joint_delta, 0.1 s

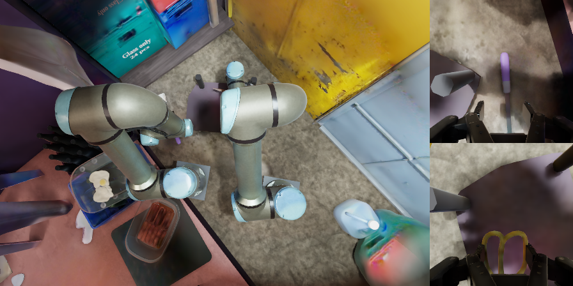R joints 106 -45 112 -157 -90 -64, 495 75 158, 0 0 -100, -99 16 0, 60. L joints 105 -60 148 -179 -91 -14, 277 414 190, 0 -1 -100, -50 87 0, 60. Camera 86 10 1391, 10 10 -99, 17 -98 -9

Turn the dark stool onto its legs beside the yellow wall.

R500476503520500500492 L482476508516500506499
